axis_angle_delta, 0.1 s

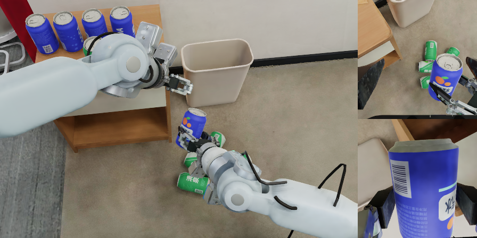R 522 -109 369, 83 20 -52, 6 90 44, 65. L 580 -74 521, 39 -37 -84, -57 -81 10, 95. Camera 86 1 1193, 50 -9 -86, -17 -98 0

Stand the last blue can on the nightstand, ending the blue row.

right position: 1.6 0.1 2.6; rotation: -0.22 -0.79 0.57 6.9; gripper: 2.3
left position: -1.6 -0.7 -0.7; rotation: -0.03 0.34 -0.94 3.5; gripper: 9.5
